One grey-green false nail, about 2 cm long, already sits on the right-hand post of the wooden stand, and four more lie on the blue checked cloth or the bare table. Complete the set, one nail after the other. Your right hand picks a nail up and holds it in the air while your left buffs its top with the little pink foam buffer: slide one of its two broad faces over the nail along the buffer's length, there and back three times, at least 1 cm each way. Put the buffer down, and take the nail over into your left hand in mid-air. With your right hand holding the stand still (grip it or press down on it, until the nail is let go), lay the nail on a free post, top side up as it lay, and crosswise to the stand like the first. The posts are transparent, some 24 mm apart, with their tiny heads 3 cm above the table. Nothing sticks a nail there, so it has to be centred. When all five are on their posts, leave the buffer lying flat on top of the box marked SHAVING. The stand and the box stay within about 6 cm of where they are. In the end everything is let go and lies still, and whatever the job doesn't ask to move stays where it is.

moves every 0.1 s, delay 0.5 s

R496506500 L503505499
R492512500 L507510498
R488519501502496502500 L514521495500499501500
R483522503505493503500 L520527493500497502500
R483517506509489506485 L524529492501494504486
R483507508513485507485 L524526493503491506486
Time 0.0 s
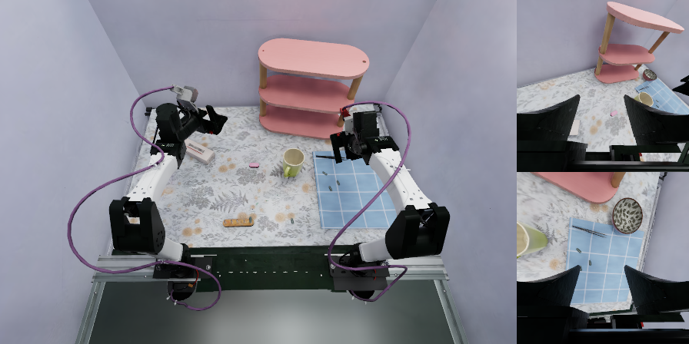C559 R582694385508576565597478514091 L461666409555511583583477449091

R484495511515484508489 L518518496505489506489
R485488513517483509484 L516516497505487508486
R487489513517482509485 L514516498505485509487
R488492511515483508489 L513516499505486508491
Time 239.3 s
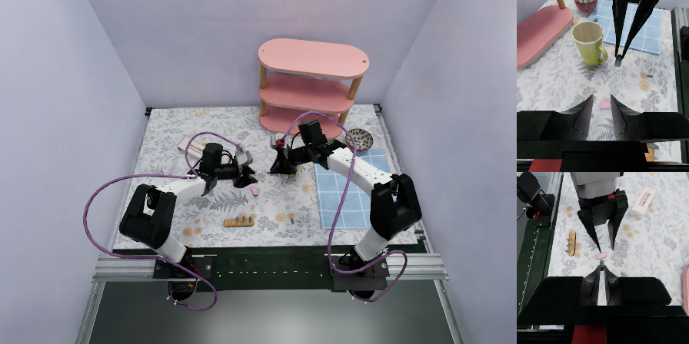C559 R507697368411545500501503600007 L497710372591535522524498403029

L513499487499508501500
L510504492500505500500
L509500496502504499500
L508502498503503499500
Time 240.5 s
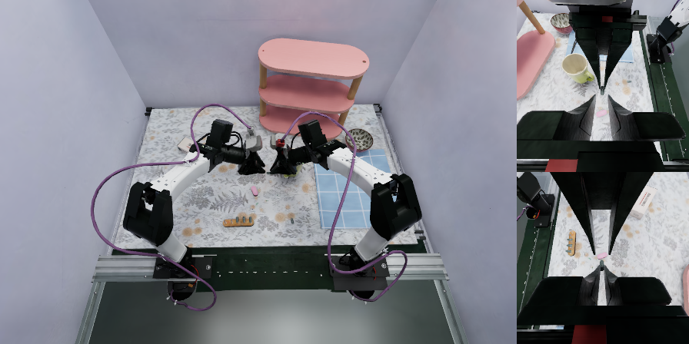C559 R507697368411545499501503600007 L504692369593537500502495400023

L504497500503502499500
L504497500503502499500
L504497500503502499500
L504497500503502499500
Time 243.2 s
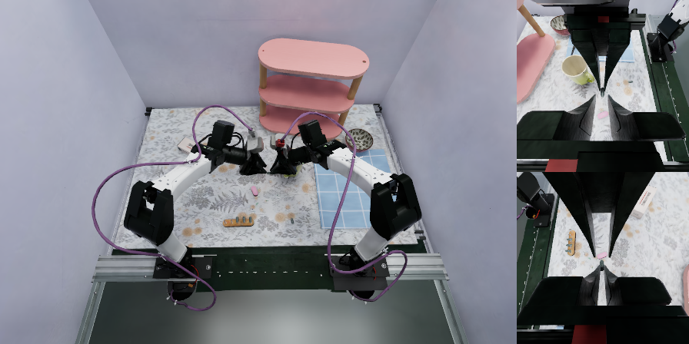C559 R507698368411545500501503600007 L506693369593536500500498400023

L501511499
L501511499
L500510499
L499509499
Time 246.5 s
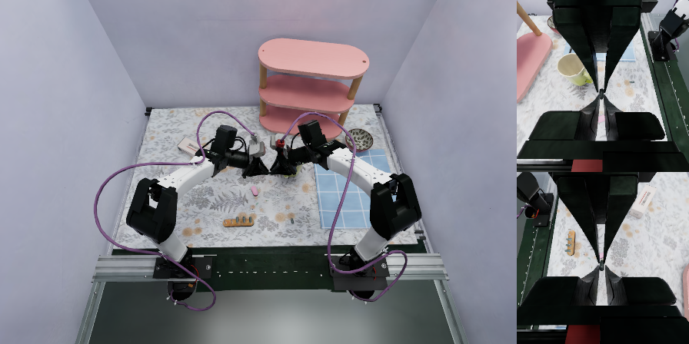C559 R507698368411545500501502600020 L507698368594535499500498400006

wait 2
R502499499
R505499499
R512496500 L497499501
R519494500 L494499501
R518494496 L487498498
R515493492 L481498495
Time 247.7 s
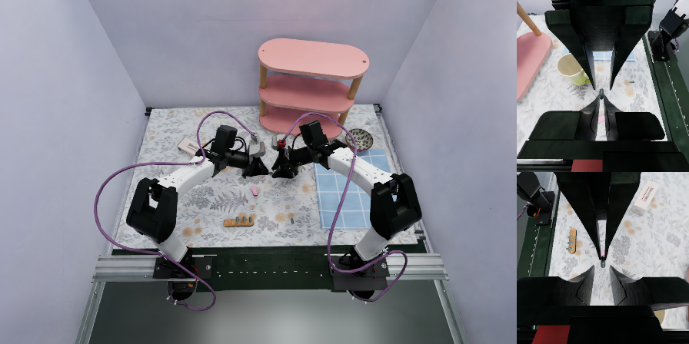C559 R510699368412547499502505600030 L507698369594535499500498400006

R486498498496526494517 L476493484504474499500
R489499504495530494510 L478495490503471499500
R490499505494531494515 L480498492502470499500
R491499505494532495509 L481499492501469499500
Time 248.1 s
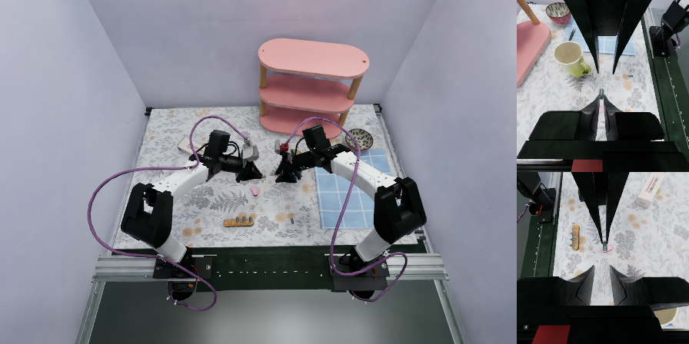C559 R511702362413549499503509600031 L500701364593537502504496400006

R491498505494532496514 L481499493501468499500
R493498505493533497509 L480500494501467499500
R493497505493533498513 L478502495501466499500
R493497506493533499508 L477504495500465499500
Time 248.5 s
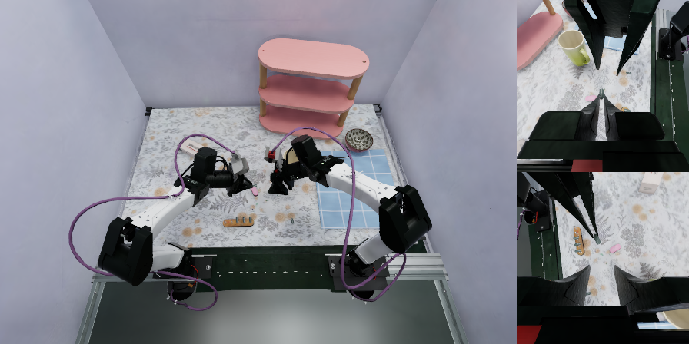C559 R505705356418557509521515597049 L492701356590537523525499403006

R493497505493533500513 L474505496499465499500
R493498506492533501509 L472508495498464499500
R493499506491533501513 L470511495498464500500
R493500505491533502508 L469514495498464501500
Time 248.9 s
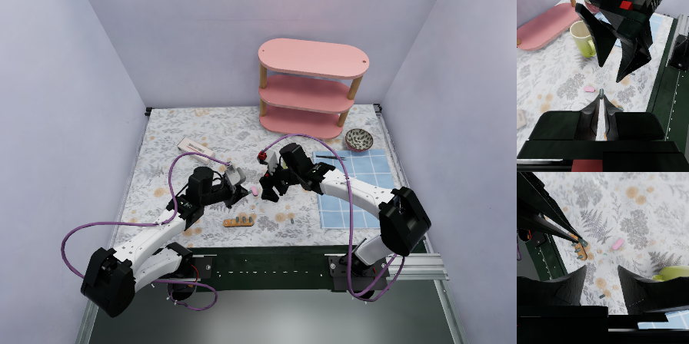C559 R501708354428566523547522585066 L488701349581536547550501413006

R492501505490533502508 L467514495498463501500
R491499506491532503500 L465514496499462501500
R489497506492532505500 L464514495500461501500
R490498507492533505500 L462514495501460501500
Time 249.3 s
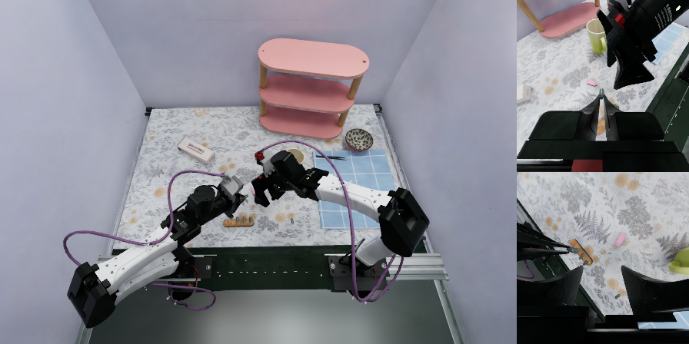C559 R499710351436570533567528569080 L485701344568534565569501428006

R490499505492533506500 L462512496502462500500
R489499505492533507500 L463510497502463501500
R489500505493533508500 L468502499504467499500
R489500505494533509500 L472498499506471497500
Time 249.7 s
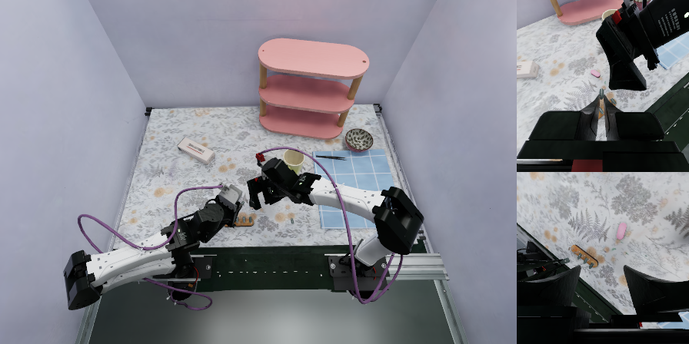C559 R497713349445575537580534549088 L482704340553536577582500443006

R488501504495532510500 L475499499507475497500
R489502504495532510500 L476501500507477498500
R489505504496532510500 L480501501507479498500
R491507505497530510500 L484500502508482497500
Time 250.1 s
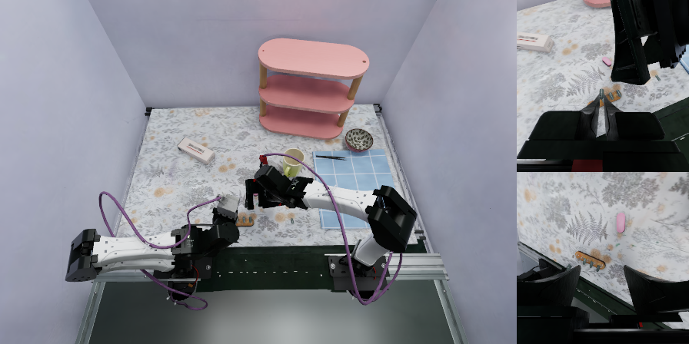C559 R494717346454579542589541520088 L476711335526541588595503470006

R493507507499525508500 L486498503508486497500
R495506509501519506500 L488496504508490498500
R497505510503514504500 L492493506508494498500
R497506510504510503500 L495493506508497499500
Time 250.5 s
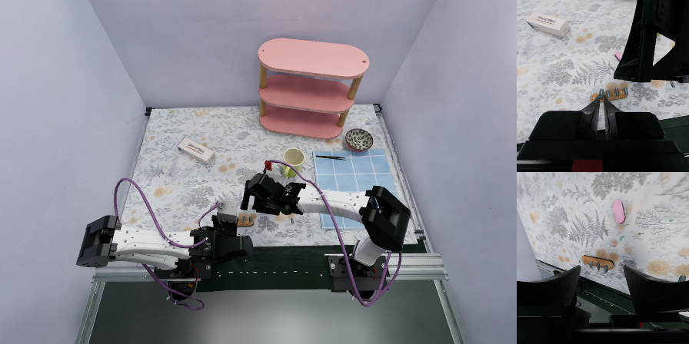C559 R491719343459580545588547498088 L473715333511541590599504487006

R498506508505507502500 L496494506508498500500
R498506508505506501500 L497496506508499502500
R498506508506505501500 L497498506508499503500
R498504509506505501500 L496496506508500502500
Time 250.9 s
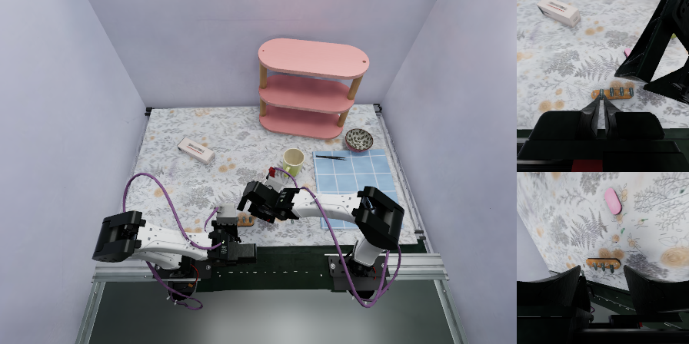C559 R488722341463580547584551479088 L471719332500541591600502500006

R499502509506505501500 L495494506508500502500
R500500510505505501500 L494492506508500502500
R501499510505505501500 L493491506508500503500
R502499510505505501500 L492491506508500503500
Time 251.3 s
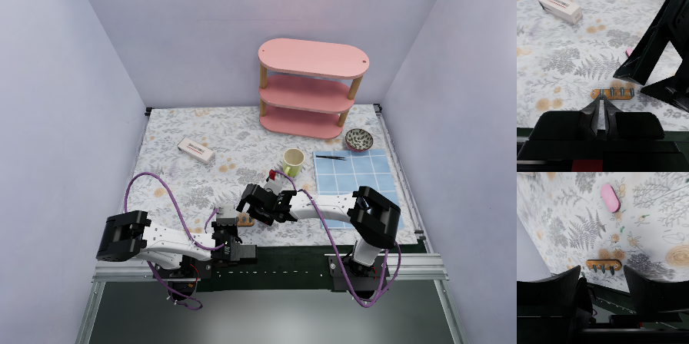C559 R487725341464580548582551476088 L471720331498541591600500502006

R502499510505505500500 L492491506508500504500
R502499510505504500500 L492492506508500504500
R502499510505504500500 L492491506508501504500
R502498510505504500500 L492491506508501504500
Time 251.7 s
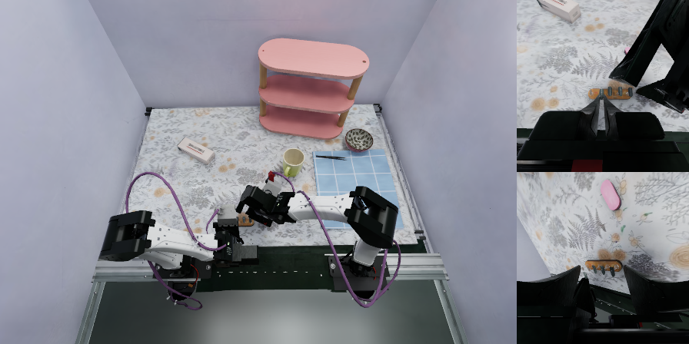C559 R486726341464580548582552476088 L472721331499541591600498502006

R502498510505504500500 L492491507508501504500
R502498510505504500500 L491491507508500504500
R502498510505504500500 L491491506508500505500
R502498510505504500500 L491490506508500505500
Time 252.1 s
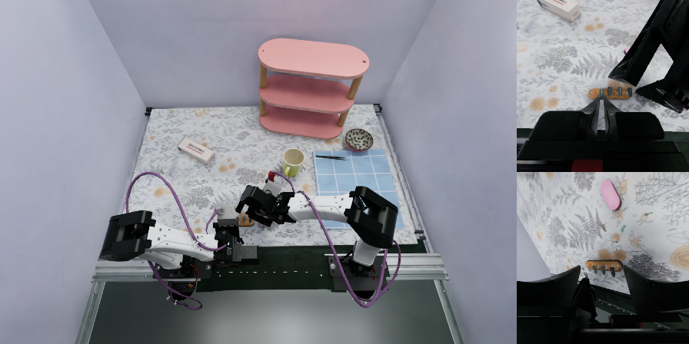C559 R486726341464580548582552476088 L472721331499541591600498502006

R502499509505504500500 L490490506508500505500
R502499507504503500500 L490490507508501505500
R502500504502502500500 L490490507508501505500
R501501502 L490490506507501506500
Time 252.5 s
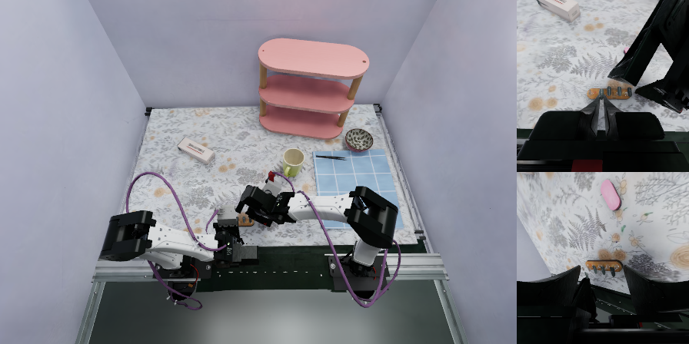C559 R486726341464580549582552476088 L473721331499541591600497502006

L491489506507501505500
L491489506507500505500
L491489506507500505500
L491489506507500505500
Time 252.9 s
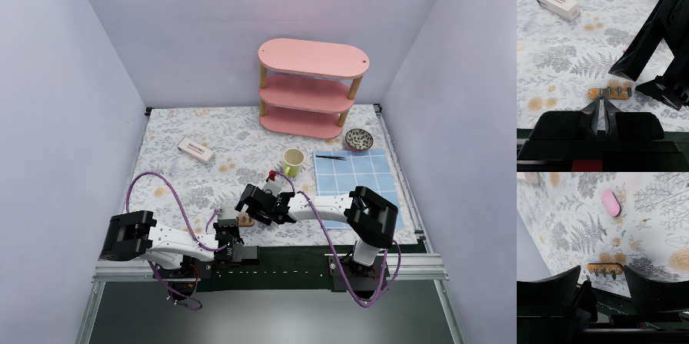C559 R487725343465578552581553476088 L473722331499541591600497503006

L491489506507501506500
L491489506507501506500
L492490506507501505500
L492490506506500505500
L492491505506500505500
L492491505506501504500
L493491505506501504500
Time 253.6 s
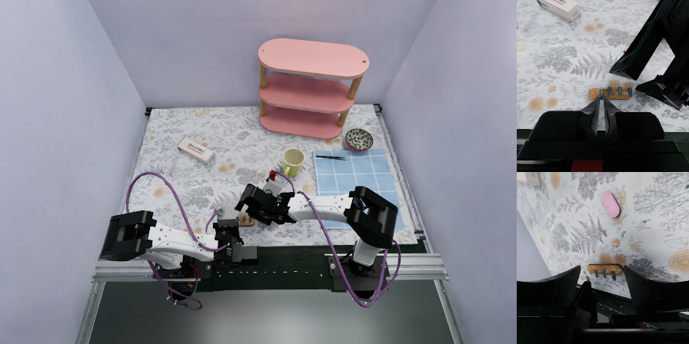C559 R487725343465578553581553476088 L472721332499540591600497502006

L493491505506501504500
L493492505506500504500
L493492505506501504500
L493492505505500504500
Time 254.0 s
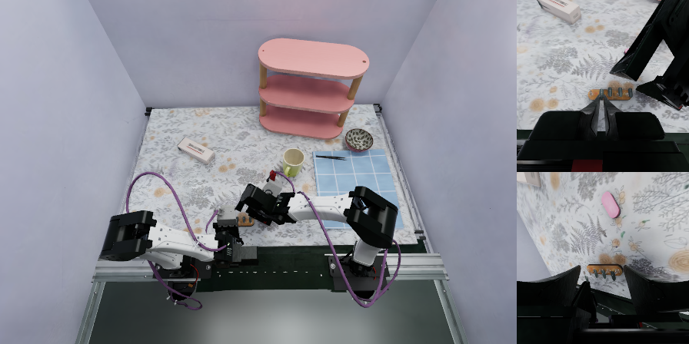C559 R487726343465578553581553475088 L472721332499540592600498502006

R499499499 L494495505505501504500
R497499498499499501500 L495498505505501504500
R496499497498498502500 L496501505505501504500
R494498496498498502500 L496503506505501504500
R493498495498497503500 L496504506505501505500
R492498495497497503500 L496504507505500505500
R491497494497497504500 L496502507505500504500
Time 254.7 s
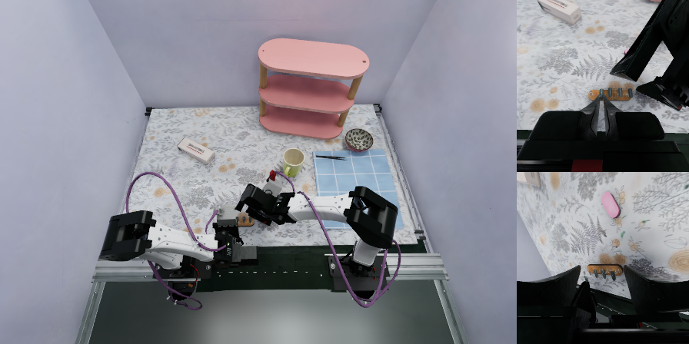C559 R487726343465578553581553475088 L472721332499539592600498502006

R492497493497496504500 L494502507505500504500
R492497493497497504500 L493501506505500504500
R492497493497497504500 L492500506505499504500
R494497494497497503500 L492498506505499504500
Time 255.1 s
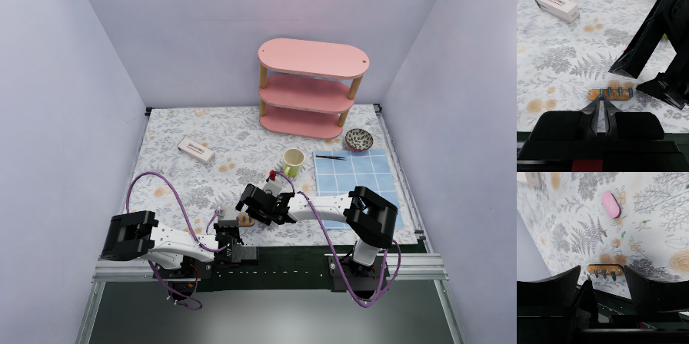C559 R486725343465577553581554476088 L473723332500539592600498501006

R495498494497497502500 L492497506505499505500
R495498494497497502500 L492496506505499504500
R496498495498497502500 L492496506505499504500
R496498495498497502500 L492496506505499504500
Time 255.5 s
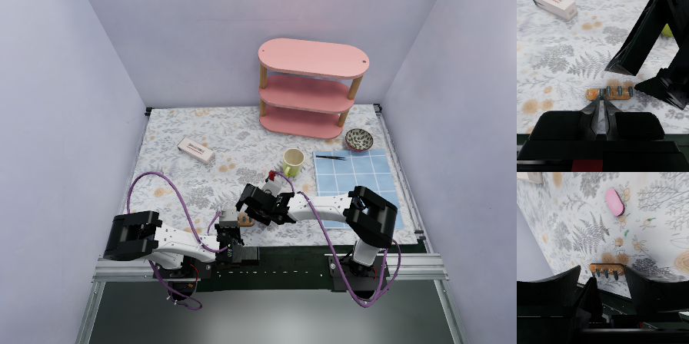C559 R485725343463577552580555476088 L473725332500539592600498501006

R496498495498498502500 L492495506505499504500
R496498495498498501500 L492496506505499504500
R497498495498498501500 L492496506505499504500
R497498495498498501500 L492495506505499504500
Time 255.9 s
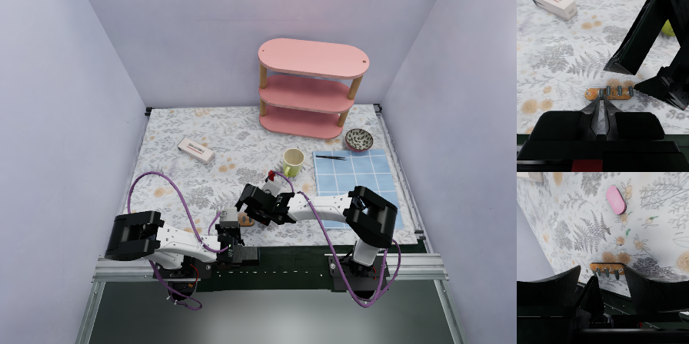C559 R485725343462577551580556476088 L474725332500539592600499501006

R497498495498498501500 L492495506505499504500
R497498495498498501500 L492495506505499504500
R497498495498498501500 L492495506505499504500
R497498496498498501500 L492495506505499504500
R497498496 L492496505505499504500
R498498497 L494497504504500503500
R498498498 L495499502502500503500
R498498499 L496500501
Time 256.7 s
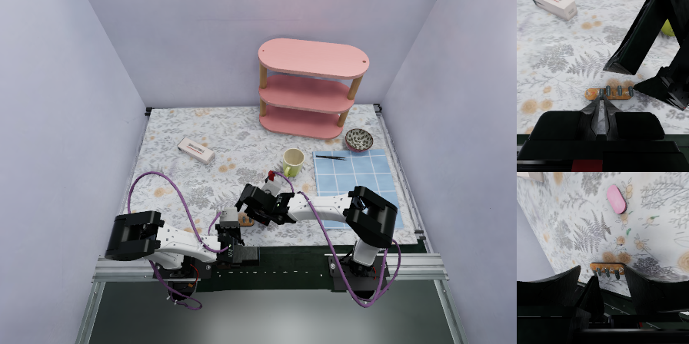C559 R485725342461577551579556476088 L474725332500539592600498501006

R499498499 L497499501
R499498499 L497499501
R499498499 L497499501
R499498499 L497499501
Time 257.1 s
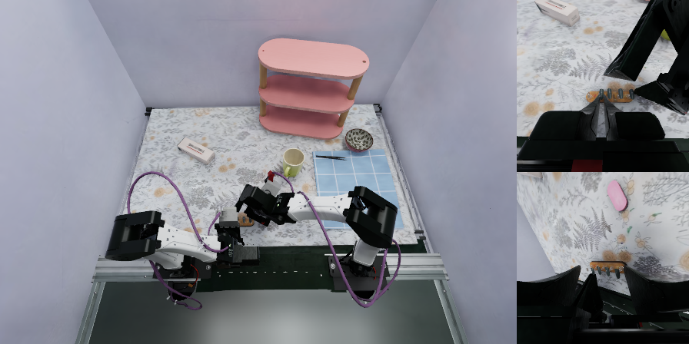C559 R484725342461577550579556476088 L473724333499536593600499501006

R499498499 L498499500
R499498499 L498499500
R499498500 L498499500
R499498500 L498499500
R499498500 L498499500
R499498500 L498499500
R499501499 L498499500
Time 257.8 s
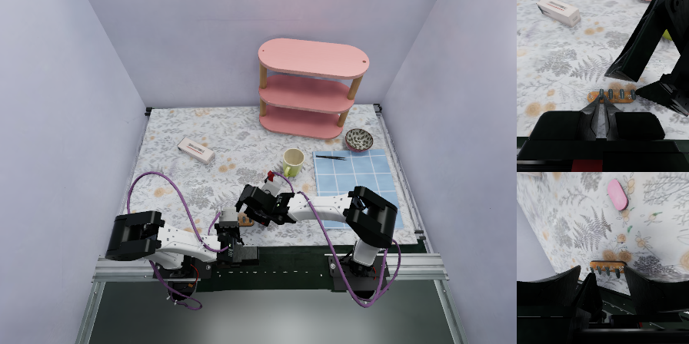C559 R484725341460577549579556476088 L472724333499535594600500501006

R500504498499499499500 L498499500
R500505498
R501506499
R501507500498500498500
R501507500
R501507500
R501506501
R501504501
R501505501
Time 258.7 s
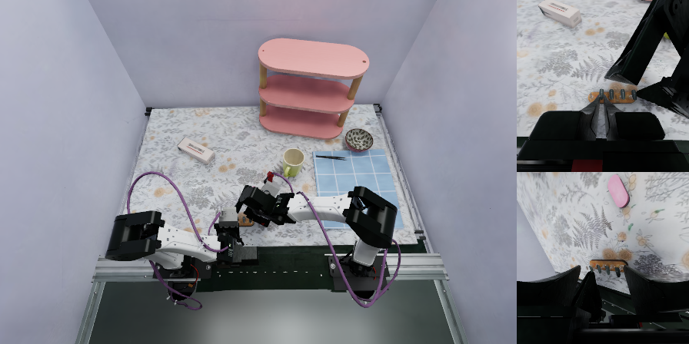C559 R484725341460578548580556476088 L472724333498535594600501501006

R501506501499501498500
R502507501
R502507501
R500500500500500500500
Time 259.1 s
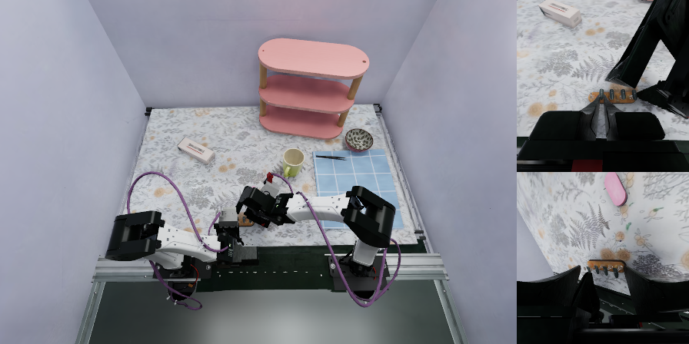C559 R484727340461579547580554476088 L472724334498535594600502501006

hold
hold
hold
L500502500500499498500
L500503501500497496500
L500502501500498496500
L501501501500498497500
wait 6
